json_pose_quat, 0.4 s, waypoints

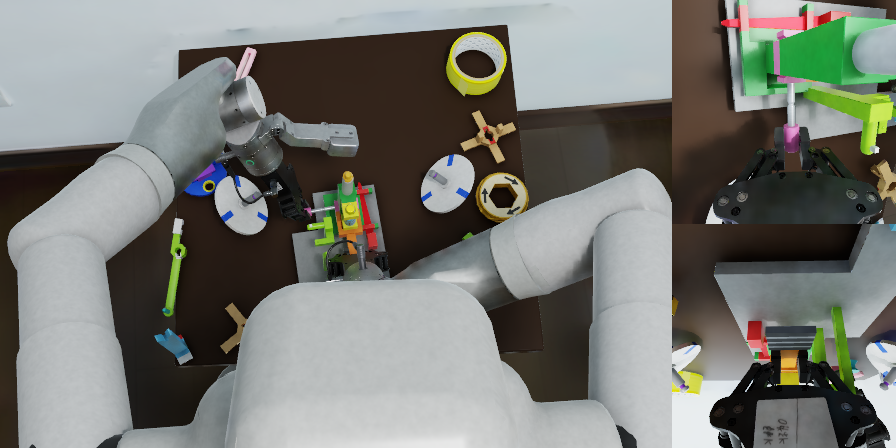R 322 -14 62, 49 5 -87, -11 99 0, 14. L 398 64 60, -27 -34 -90, -94 -12 33, 12. Camera 10 23 1291, 28 -1 -96, -3 -100 0
{"right": {"position": [0.322, -0.014, 0.062], "rotation": [0.257, -0.054, 0.965, 0.014], "gripper": 0.014}, "left": {"position": [0.398, 0.064, 0.060], "rotation": [0.225, 0.748, -0.625, 0.006], "gripper": 0.012}}

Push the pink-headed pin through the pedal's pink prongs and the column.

{"right": {"position": [0.321, -0.014, 0.061], "rotation": [0.255, -0.059, 0.965, 0.014], "gripper": 0.029}, "left": {"position": [0.401, 0.048, 0.062], "rotation": [0.224, 0.744, -0.629, 0.008], "gripper": 0.000}}
